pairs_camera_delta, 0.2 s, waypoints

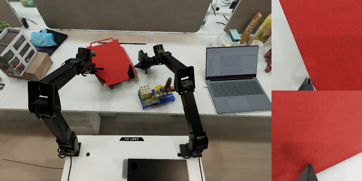R 1 -163 1090, -90 19 40, 4 -87 50, 0. L -266 -125 969, -3 -4 100, 100 6 3, 0. Camera 869, 2 -53 -85

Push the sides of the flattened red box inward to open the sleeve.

R: position x=-14 y=+19 z=+5 rotation rx=-1.9 ry=+0.8 rz=-2.4 | L: position x=+6 y=-3 z=-2 rotation rx=+0.5 ry=+3.6 rz=+1.9
